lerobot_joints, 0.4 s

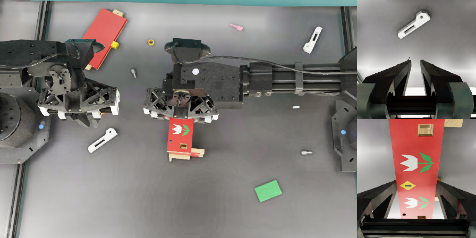R joints -2 27 -16 1 78 91, 12 21 120, -1 2 -100, -5 -100 -2, 53. L joints 10 -18 40 164 -71 103, -12 223 138, -26 -2 -96, 4 -100 1, 12. Camera -173 14 812, 25 2 -97, 3 -100 -1
{"right_j1.pos": -1.9, "right_j2.pos": 27.0, "right_j3.pos": -16.1, "right_j4.pos": 0.6, "right_j5.pos": 78.2, "right_j6.pos": 91.1, "right_grip.pos": 88, "left_j1.pos": 9.6, "left_j2.pos": -18.0, "left_j3.pos": 39.8, "left_j4.pos": 164.1, "left_j5.pos": -70.5, "left_j6.pos": 103.4, "left_grip.pos": 20}

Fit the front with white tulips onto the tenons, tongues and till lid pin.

{"right_j1.pos": -1.8, "right_j2.pos": 27.3, "right_j3.pos": -15.8, "right_j4.pos": 0.5, "right_j5.pos": 78.0, "right_j6.pos": 91.4, "right_grip.pos": 21, "left_j1.pos": 9.7, "left_j2.pos": -18.0, "left_j3.pos": 39.9, "left_j4.pos": 164.1, "left_j5.pos": -70.5, "left_j6.pos": 103.5, "left_grip.pos": 21}
